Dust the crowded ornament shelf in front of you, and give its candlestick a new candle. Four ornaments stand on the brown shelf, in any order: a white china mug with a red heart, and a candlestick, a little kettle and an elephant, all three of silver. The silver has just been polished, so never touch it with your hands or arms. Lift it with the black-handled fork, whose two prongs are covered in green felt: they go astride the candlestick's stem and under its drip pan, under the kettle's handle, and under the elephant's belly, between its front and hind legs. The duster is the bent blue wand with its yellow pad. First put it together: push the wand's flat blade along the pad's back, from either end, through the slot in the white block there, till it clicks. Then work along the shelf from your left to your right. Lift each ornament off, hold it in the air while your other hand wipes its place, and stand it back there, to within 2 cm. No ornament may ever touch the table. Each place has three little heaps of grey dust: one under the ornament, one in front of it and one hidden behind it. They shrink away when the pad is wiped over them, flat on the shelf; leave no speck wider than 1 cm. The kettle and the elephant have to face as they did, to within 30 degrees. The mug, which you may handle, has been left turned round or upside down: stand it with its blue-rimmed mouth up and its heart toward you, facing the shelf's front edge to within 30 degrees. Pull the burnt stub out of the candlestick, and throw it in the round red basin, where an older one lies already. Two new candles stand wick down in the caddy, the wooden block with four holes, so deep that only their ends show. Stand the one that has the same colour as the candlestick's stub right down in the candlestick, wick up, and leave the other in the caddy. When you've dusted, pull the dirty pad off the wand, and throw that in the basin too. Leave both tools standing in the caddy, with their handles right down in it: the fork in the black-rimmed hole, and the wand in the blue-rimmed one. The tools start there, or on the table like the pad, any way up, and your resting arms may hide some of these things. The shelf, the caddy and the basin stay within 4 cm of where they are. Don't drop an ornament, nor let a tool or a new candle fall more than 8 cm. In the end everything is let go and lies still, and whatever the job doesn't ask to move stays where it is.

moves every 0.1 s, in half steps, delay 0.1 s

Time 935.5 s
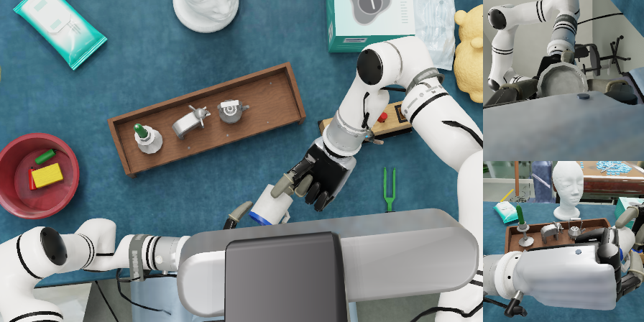C581 R514724269415504448513598486050e572650265 L510724260558511581580470447061e426684245

hold
hold
L500500502500500500460
L500500502500500500460
L500498500500500500460
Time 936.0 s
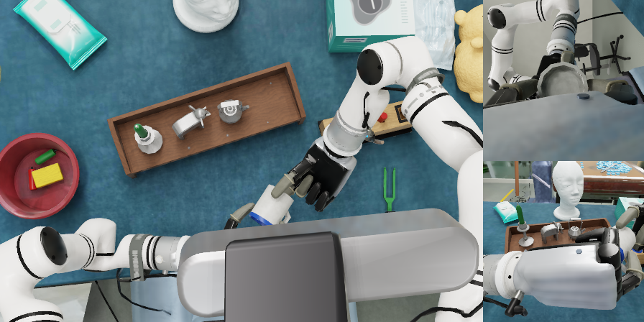C581 R514724269415504447513598486050e572650265 L510724260558512581580470447051e426684245

L500498500500500500460
L500498500500500500460
hold
hold
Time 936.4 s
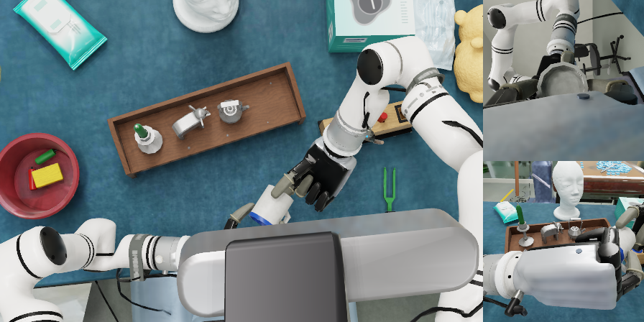C581 R514724269415503448513598486050e572650265 L510724260558512581580470448051e426684245

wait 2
R498502500500500500528
R498502500500500500528
R500502500500500500521
R502500498500498500506
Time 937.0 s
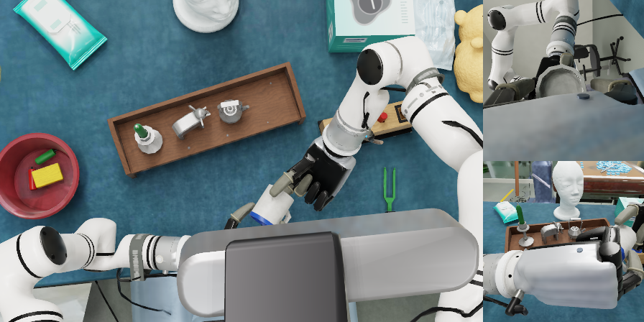C581 R514724269415504448513598486064e572650265 L510723260558511581580470447051e426684245

hold
hold
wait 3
R525498516
R551498531
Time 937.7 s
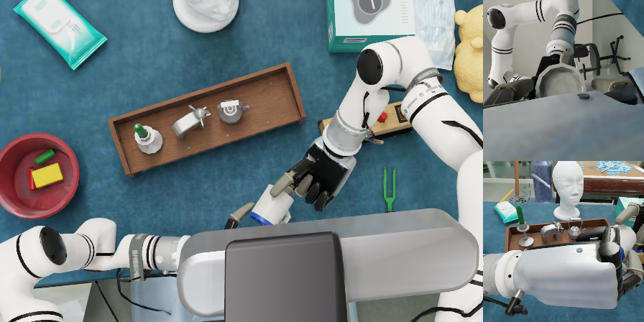C581 R515724269415503447513598486064e572651265 L510723260558512581580470447051e426684245

R567504533501504488500
R570508523504506480500
R551504513504502484500
R553508509506504476490 L500504516488490497490
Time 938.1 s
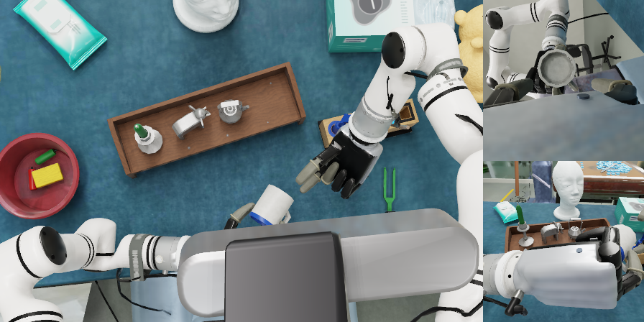C581 R527725275415511448520597488064e573651265 L510723260558512581580470447051e426684245

R564512504507504469490 L501508532474482496490
R548506503506502478500 L504504524482486496490
R546508504506502476500 L504504522484486496490
R560512506507504469500 L503508530474482496490
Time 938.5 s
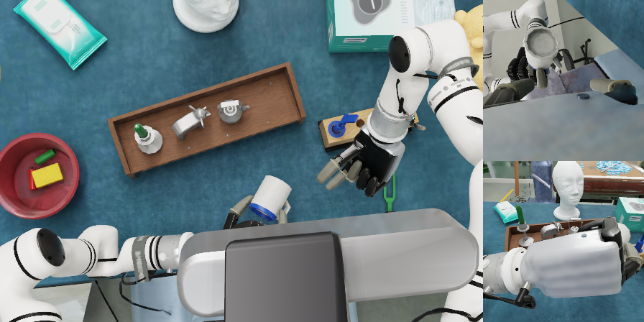C581 R537727275417529452538592491062e575645264 L510725265550522584584462461051e425685244

R548508505506502478500 L502504524482486496490
R546506502506502478500 L502502524482486496490
R562510504509504469500 L503506532474482496490
R548508503506500476500 L502504524484486496490
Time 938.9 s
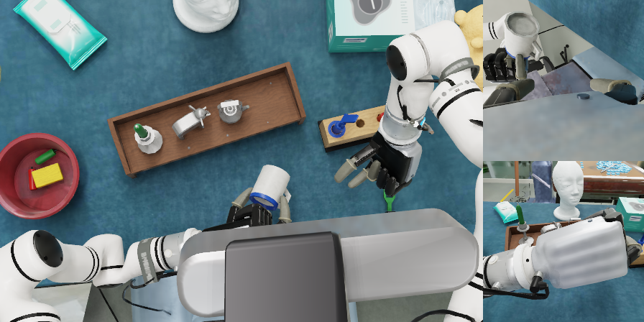C581 R549729276424547456555583494061e575641263 L510726271541535584586454478051e425685243

R546508502506500476500 L502504524484486496490
R560512504507504469500 L503508532474482496490
R548506503504502478500e504498498 L504504524482488496490
R546506502504502478487e504500498 L502504524482488496490
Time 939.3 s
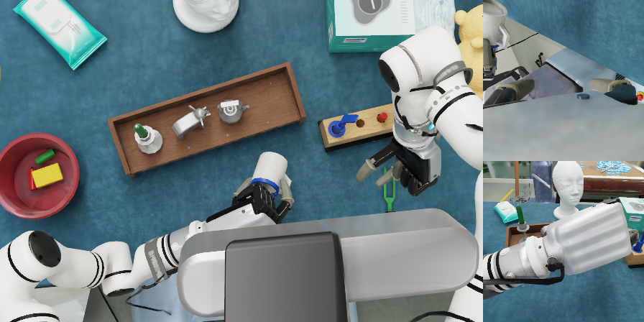C581 R558731277432561459568573496061e574639262 L510727276534545583586450492051e424685243

R560512502507504469487 L503506532474482496490
R544508498504502478500 L502502524482486496490
R544508500504500478500 L504502522482486496490
R562512504509504469500 L503508532474482496490
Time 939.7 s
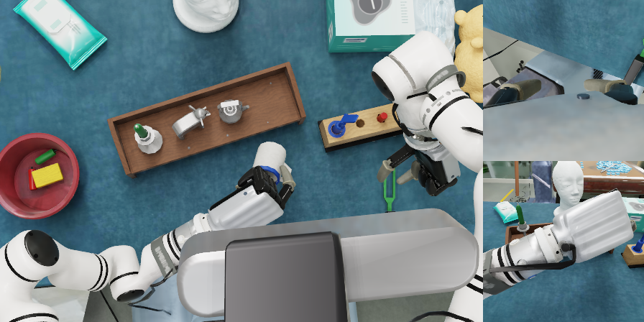C581 R567732278443573464580560497046e574639262 L511728281526556579585448508051e424685243

R546508500504502478500 L502504524482488496490
R544508498504500478500 L504502524482488496490
R560512504507504469500 L505506533474482496490
R544508500502500478500 L504502522482486496490
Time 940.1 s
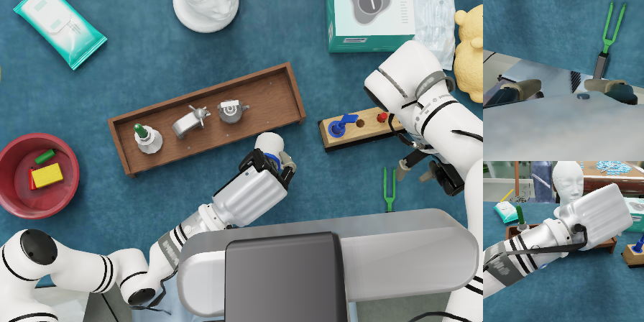C581 R579735278458585469590543497046e572640263 L511730287519567571581448527051e424684244

R544508500504502476500 L504502520482488496490
R562510504509504469500 L505506531474484496490
R546508498502502478500e499522506 L504502524484488496490
R546508498502502478500e497528506 L504502522484488496490
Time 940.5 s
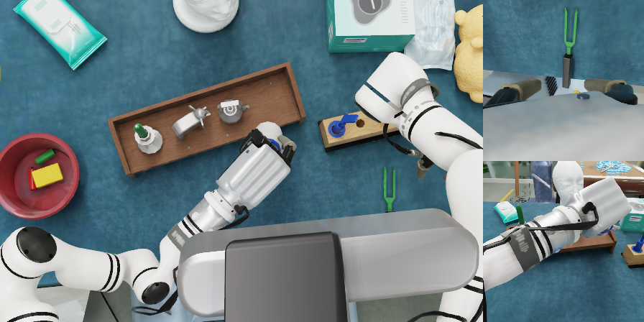C581 R588736279472592473596528497046e569643264 L511730292515576564577451541051e425683245

R560512502507504469500 L505506531474482496490
R546508498504502476500 L506500523482488496490
R546508498504502476500 L506500523482488494490
R562512502507504469500 L505508531474482496490
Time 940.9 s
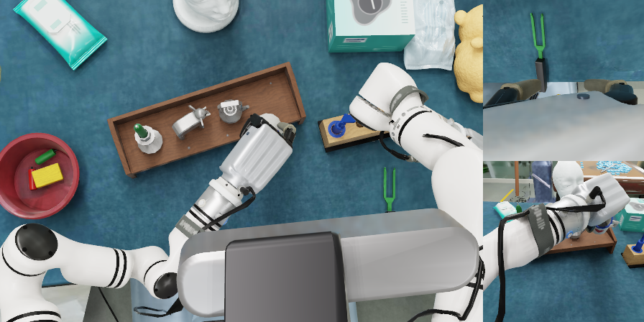C581 R597738280488597478599511496046e568648266 L511732297511584553571456555051e426682246

R544508498502502478500 L506502523482488496490
R518502498501502492500 L508502521482488494490
R506498501 L505506531474482496490
L506504539471480493490
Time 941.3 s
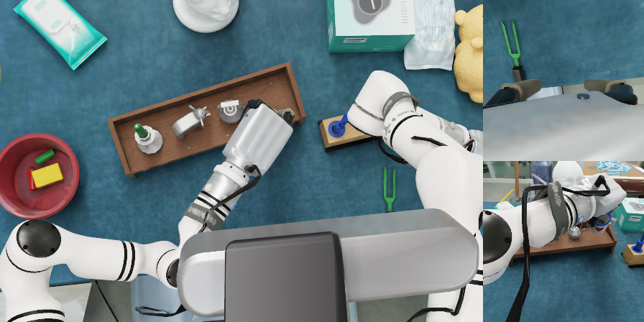C581 R603739280497598480600502495046e566652266 L511734303507591540562464570051e429680248

L506504539471480493490
L504504541470478495490
L506502539471478493490
L508502539471480493490
